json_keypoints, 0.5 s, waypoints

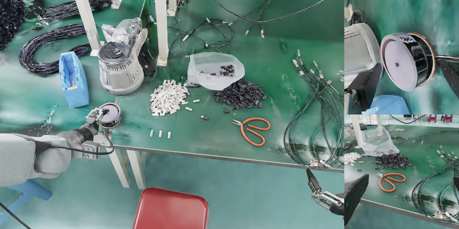R 422 -323 192, 94 27 -21, 28 -96 0, 100. L 580 305 34, 77 -12 -62, -62 8 -78, 70. Camera 109 21 835, 54 7 -84, 12 -99 0
{"right": {"points": [309.6, -355.6, 218.0, 405.7, -265.4, 192.3, 438.9, -381.1, 192.1]}, "left": {"points": [487.0, 319.4, 109.0, 552.3, 308.8, -0.7, 607.5, 301.4, 69.4]}}

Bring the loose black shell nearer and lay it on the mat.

{"left": {"points": [461.5, 324.5, 157.1, 516.5, 316.4, 41.4, 578.5, 307.9, 107.0]}}
